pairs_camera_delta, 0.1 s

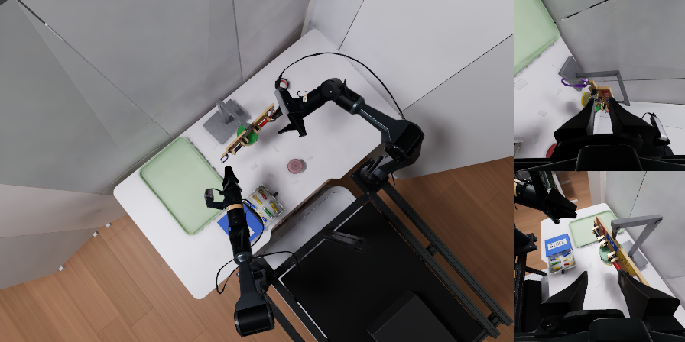R 74 -161 1030, -67 38 64, -35 -92 18, 51. L -100 2 1037, -19 -87 45, 5 -46 -88, 22. Camera 1284, 0 -14 -99

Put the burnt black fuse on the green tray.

R: position x=-18 y=-37 z=+4 rotation rx=+0.6 ry=-4.8 rz=+2.5 grip=+2 | L: position x=+16 y=-22 z=+9 rotation rx=+3.8 ry=+5.8 rz=+0.6 grip=-1
